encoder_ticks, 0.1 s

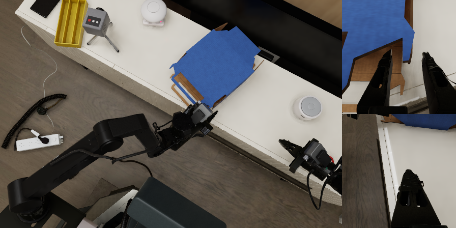R joints -6 120 -105 28 64 -70, 491 -216 116, 19 89 -41, 98 -20 1, 0. L joints -39 136 -71 -73 21 11, 494 9 44, 89 -30 -34, -31 -95 1, 34. Camera 277 43 869, 15 9 -98, 51 -86 0
1978,3416,858,2362,2774,1254,0,1608,3592,1243,1216,2286,2175,34

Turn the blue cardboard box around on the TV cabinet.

1978,3416,858,2362,2774,1254,0,1611,3602,1213,1244,2282,2178,35
